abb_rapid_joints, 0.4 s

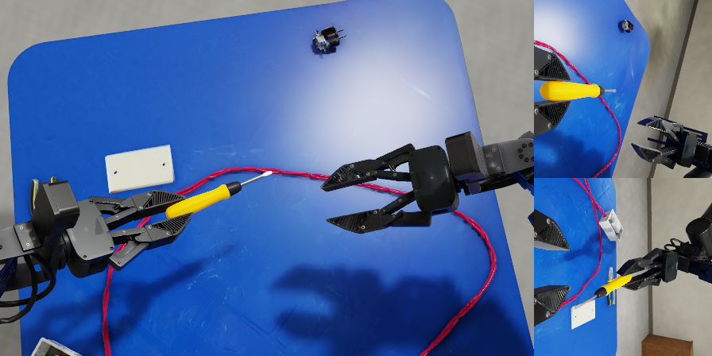R joints -7 -42 34 -80 -18 -20 62, 320 -95 218, 0 92 -39, 100 0 0, 41. L joints -4 53 -38 -94 30 -1 -39, 344 116 195, 22 -84 -49, -93 -33 14, 22. Camera 174 17 1028, 23 -3 -97, -15 -99 0
T_ROB_R: MoveAbsJ [-7.1,-42.1,34.1,-79.7,-18.4,-20.2,62.1], vmax, fine, tool0;
T_ROB_R: g_MoveTo 40.6;
T_ROB_L: MoveAbsJ [-3.6,52.9,-38.4,-94.4,29.7,-0.9,-39.3], vmax, fine, tool0;
T_ROB_L: g_MoveTo 21.9;

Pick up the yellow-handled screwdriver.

T_ROB_R: MoveAbsJ [-6.9,-41.4,34.1,-79.0,-18.5,-20.7,61.8], vmax, fine, tool0;
T_ROB_R: g_MoveTo 39.8;
T_ROB_L: MoveAbsJ [-8.5,43.9,-39.1,-79.0,23.7,-19.3,-55.9], vmax, fine, tool0;
T_ROB_L: g_MoveTo 0.0;
